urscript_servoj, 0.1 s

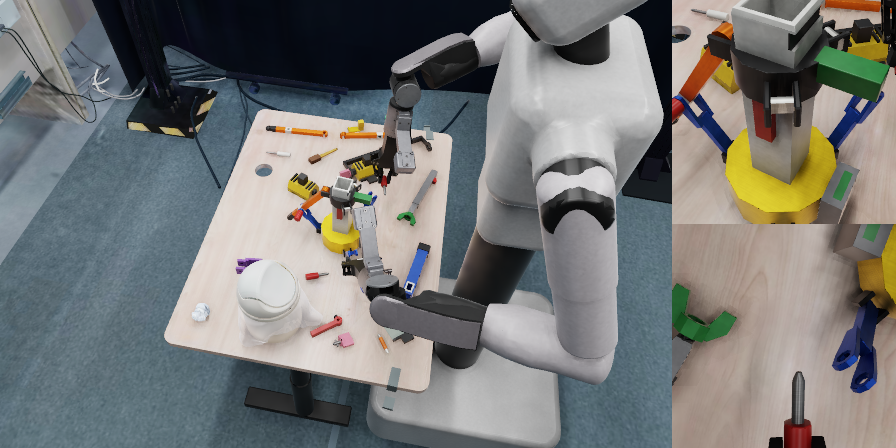R joints -7 55 -29 -112 -32 17 64, 266 -221 94, 9 19 -98, 96 23 13, 14. L joints 22 14 10 -103 23 13 -54, 293 41 103, 31 -69 -65, -91 -41 0, 30. Camera 214 696 1121, 11 -59 -80, -98 -19 0
servoj([-0.1251, 0.9532, -0.5025, -1.9605, -0.5593, 0.3018, 1.1191]) # right
rq_move(203) # right
servoj([0.3839, 0.2420, 0.1820, -1.8033, 0.4021, 0.2318, -0.9499]) # left
rq_move(147) # left

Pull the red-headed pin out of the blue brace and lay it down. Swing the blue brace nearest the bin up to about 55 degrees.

servoj([-0.0747, 0.8795, -0.5964, -1.9302, -0.6006, 0.4836, 1.1499]) # right
rq_move(255) # right
rq_move(148) # left
